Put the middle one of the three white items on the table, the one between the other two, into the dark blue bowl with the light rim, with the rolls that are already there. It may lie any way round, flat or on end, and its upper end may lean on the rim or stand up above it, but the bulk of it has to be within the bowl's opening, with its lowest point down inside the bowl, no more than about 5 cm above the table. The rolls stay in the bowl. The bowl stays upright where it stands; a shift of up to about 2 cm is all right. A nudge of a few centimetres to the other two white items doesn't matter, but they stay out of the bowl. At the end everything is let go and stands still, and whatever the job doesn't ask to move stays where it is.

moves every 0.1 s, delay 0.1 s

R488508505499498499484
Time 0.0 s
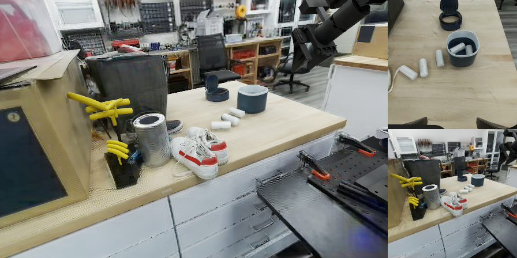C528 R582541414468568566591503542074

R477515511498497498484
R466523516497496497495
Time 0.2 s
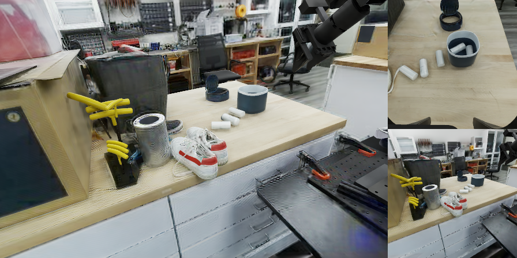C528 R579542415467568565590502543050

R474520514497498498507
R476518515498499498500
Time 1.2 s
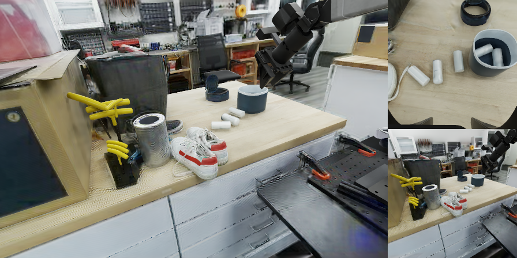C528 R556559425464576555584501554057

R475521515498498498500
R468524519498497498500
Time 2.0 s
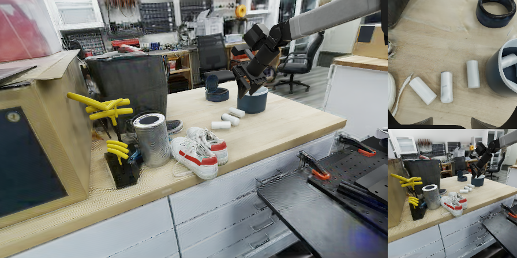C528 R541570434464579550582501558057

R487524506497498497500
R487522508498498498500
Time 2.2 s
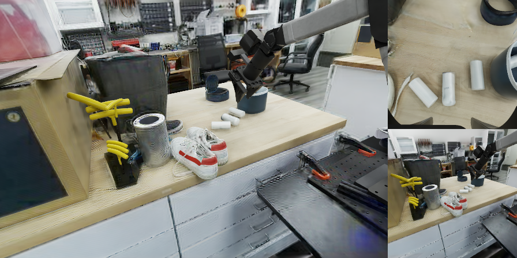C528 R539573435464580549581501558057

R488522506498498498500
R490520504498498498500
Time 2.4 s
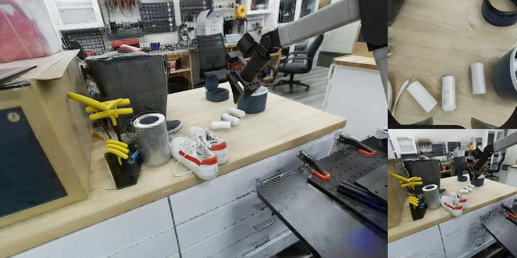C528 R538576437465580548581501559057

R490518503498498498500
R491515503
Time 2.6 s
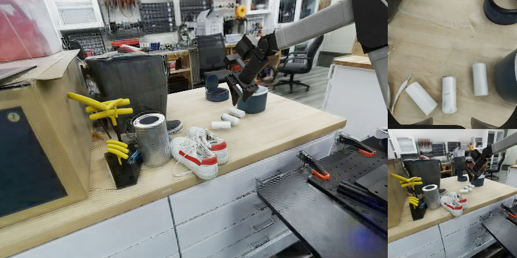C528 R537578437465581548581501559057

R491515503
R492516502499498499500
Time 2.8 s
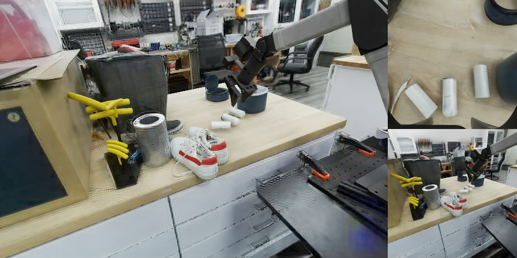C528 R536579438465581548581501559057

R492517502499498499500
R493515500498498498500
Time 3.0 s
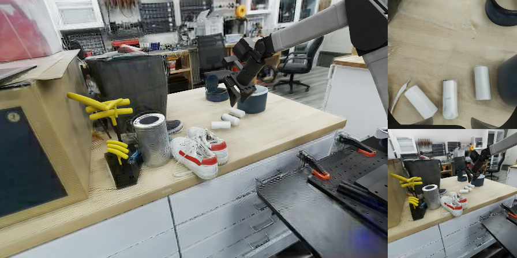C528 R535580439465580548581501559057

R495513499498498498500
R496511498498498498500
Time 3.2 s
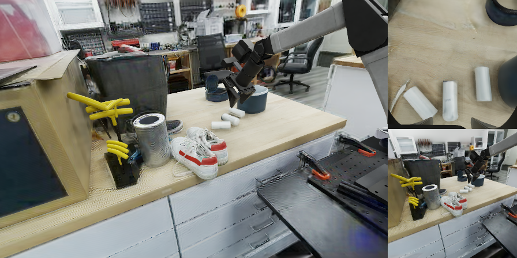C528 R535580439465580548581501559057

R497510497498498498500
R498511497498498498500
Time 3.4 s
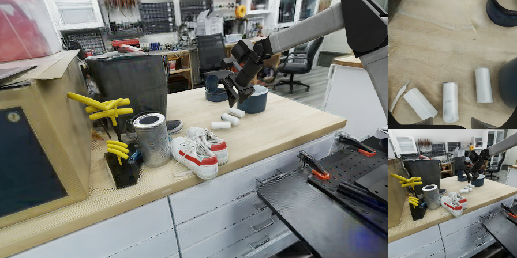C528 R534580439464580548581501559057

R498511497498498498500
R499511496498498498500
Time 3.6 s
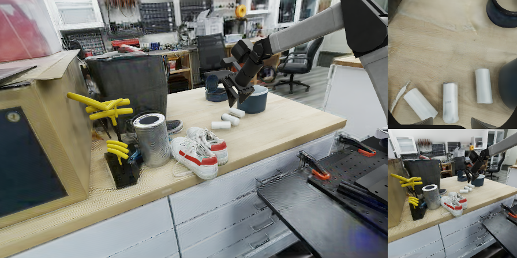C528 R534580439464580548580500560057

R499508497
R500504498
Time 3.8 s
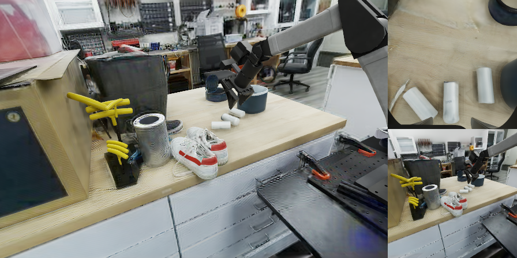C528 R534582439465581547580500560057

R501501498
hold
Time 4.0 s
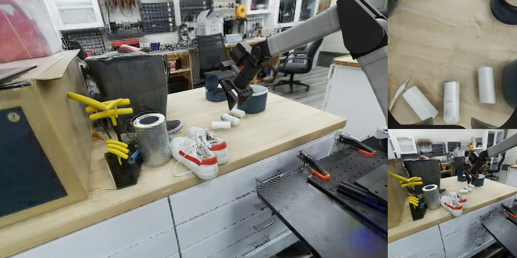C528 R534583439465581546579500561057

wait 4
R496512505
R491524512500502500500
R491523512
R489525515
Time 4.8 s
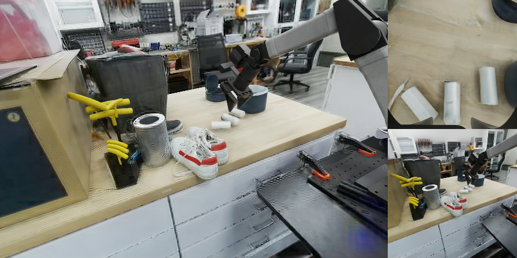C528 R533587439466582545579500561057

R488518517
R485511521504502503500
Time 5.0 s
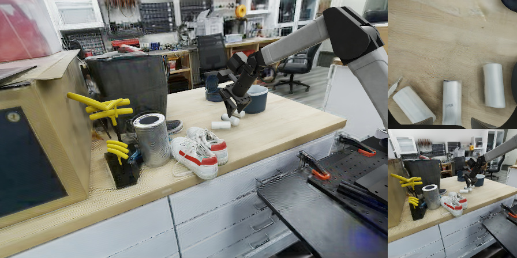C528 R533593440467584543579500561057

R486504518504502503500
R489504516503502503500
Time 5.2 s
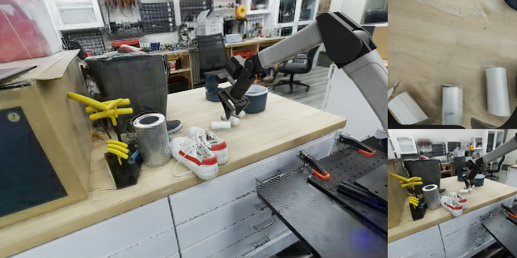C528 R531595442467584543579500561057

R490504514503502503500
R490506513503502503500
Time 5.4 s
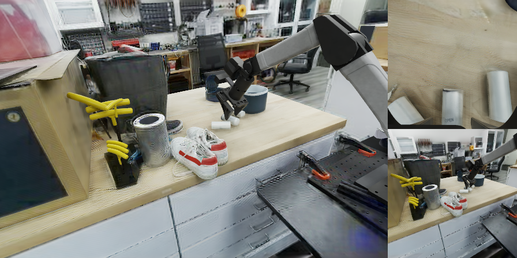C528 R530596443467583544579500561057

R492507512502502502500
R492507512502502502500
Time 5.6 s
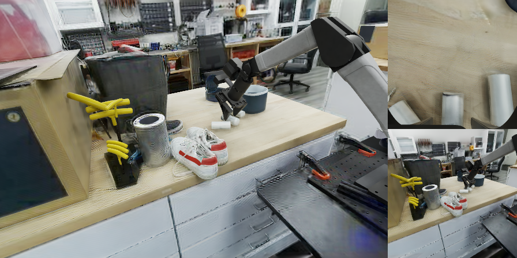C528 R529598444466583544579500561057

R492505512502502502500
R492504511503502502500
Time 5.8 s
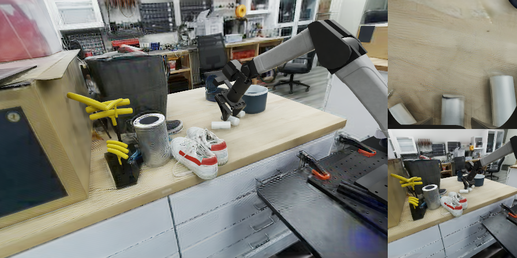C528 R528600445467583544579500561057

R493504511503502502500
R494502510503502502500
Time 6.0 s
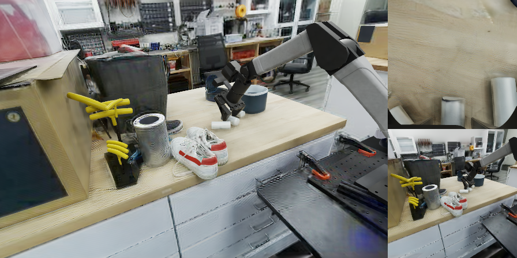C528 R528600445466583544579500561057

R494500509502502502500
R494498508502502502500
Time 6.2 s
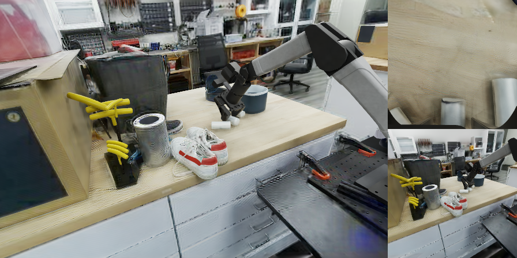C528 R528601445466583544579500561057

R495497508502502502500
R496498506502502502500
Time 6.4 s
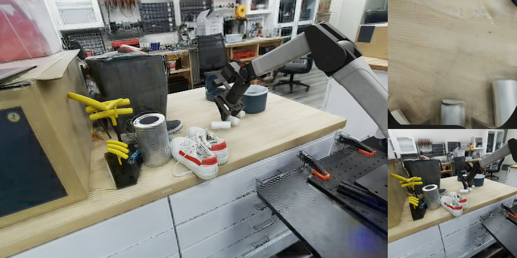C528 R527601446466583545579500561057

R497499505
R497500505
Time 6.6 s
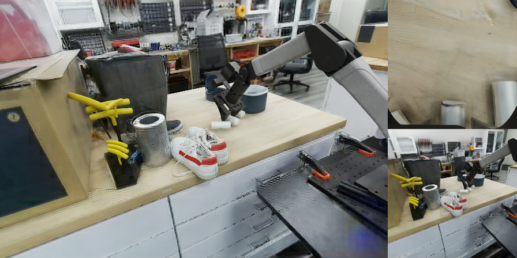C528 R527601446466583545580500560057

R498500505
R499499504
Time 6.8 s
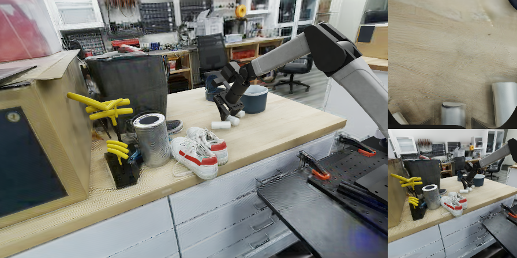C528 R527601447465582545580500560057

R500499503
R500498502
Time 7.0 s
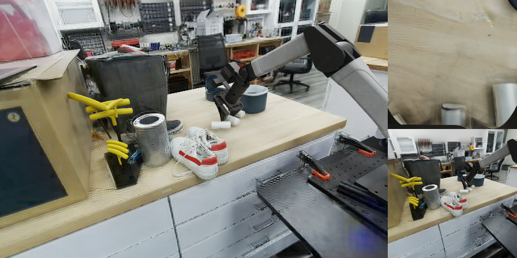C528 R526601447465582546580501560057

R501499501
hold
